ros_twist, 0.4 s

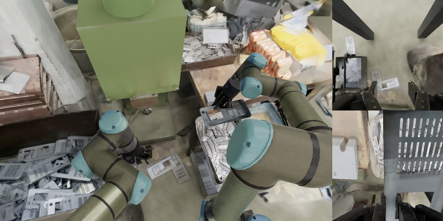R 556 -377 479, -1 37 -93, -100 0 1, 18. L 347 43 523, -12 -13 -98, 0 99 -14, 55. Camera 63 3 1358, 51 -13 -85, -24 -97 0

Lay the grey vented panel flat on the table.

right_twist: {linear: {x: 0.244, y: -0.156, z: 0.003}, angular: {x: 0.00, y: 0.00, z: 0.00}}
right_gripper: {position: 0.000}
left_twist: {linear: {x: 0.000, y: 0.007, z: 0.002}, angular: {x: -0.01, y: 0.00, z: 0.00}}
left_gripper: {position: 0.055}
